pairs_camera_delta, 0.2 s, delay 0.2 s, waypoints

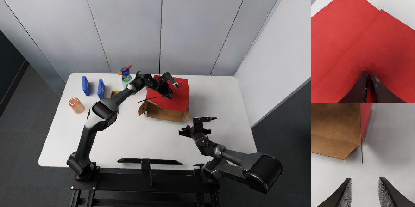R 195 128 951, -6 -24 97, 100 -4 5, 30. L 82 -70 1000, 61 20 77, 50 66 -57, 0. Camera 978, 0 -51 -86

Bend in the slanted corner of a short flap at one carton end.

R: position x=-12 y=-4 z=-3 rotation rx=+0.4 ry=-1.9 rz=-1.0 grip=-4 | L: position x=-4 y=+10 z=+12 rotation rx=-1.6 ry=-1.6 rz=+1.1
